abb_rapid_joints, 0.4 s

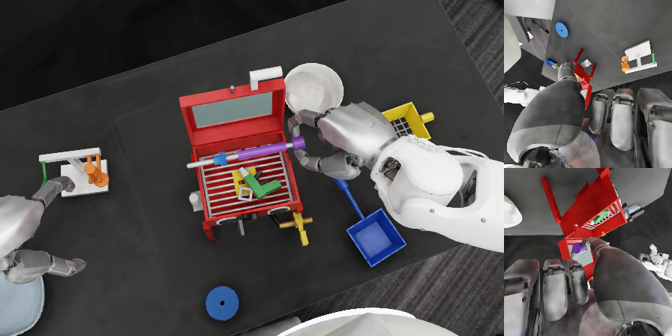R joints 39 -62 30 119 -95 -6 -32, 466 -121 206, 32 50 -81, -94 25 -22, 18, tips -48 -82 196, -44 -105 196, -24 -75 100, -4 -78 94, 14 -85 84. L joints 91 -80 5 112 -89 41 -3, 440 250 280, -2 -21 -98, 99 -11 0, 96, tips -63 45 199, -65 159 197, -22 76 100, -2 78 94, 15 87 84. Camera 225 53 964, 29 -11 -95, -37 -93 0
T_ROB_R: MoveAbsJ [39.1,-61.7,30.5,118.6,-95.0,-6.0,-32.5], vmax, fine, tool0;
T_ROB_R: g_MoveTo 18.4;
T_ROB_R: Set_thumb [-48.1,-81.9,195.5];
T_ROB_R: Set_index [-44.5,-105.2,195.7];
T_ROB_R: Set_middle [-24.3,-75.5,99.8];
T_ROB_R: Set_ring [-4.3,-77.9,93.7];
T_ROB_R: Set_little [14.3,-85.3,84.0];
T_ROB_L: MoveAbsJ [91.0,-79.6,4.9,111.7,-88.7,41.3,-2.6], vmax, fine, tool0;
T_ROB_L: g_MoveTo 96.0;
T_ROB_L: Set_thumb [-62.5,45.3,198.6];
T_ROB_L: Set_index [-65.4,159.1,196.6];
T_ROB_L: Set_middle [-22.2,76.1,99.9];
T_ROB_L: Set_ring [-2.3,78.2,93.9];
T_ROB_L: Set_little [14.7,87.2,84.1];

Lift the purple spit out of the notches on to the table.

T_ROB_R: MoveAbsJ [49.2,-58.8,21.2,117.5,-87.0,-6.3,-30.5], vmax, fine, tool0;
T_ROB_R: g_MoveTo 1.0;
